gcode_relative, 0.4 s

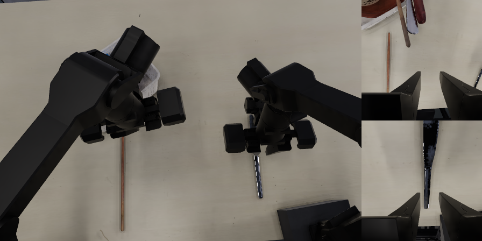R 205 -210 65, -32 3 -95, -11 -99 1, 22. L 282 43 179, -2 -17 -99, 2 -99 17, 23. Camera 122 -5 769, 26 -4 -96, -17 -99 0

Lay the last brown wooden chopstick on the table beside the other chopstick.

T1 G91 G1 X0.0 Y0.0 Z0.0 A0.0 B0.0 C0.0 S22.9
T2 G91 G1 X35.1 Y30.8 Z-6.2 A-4.5 B10.6 C13.8 S23.8
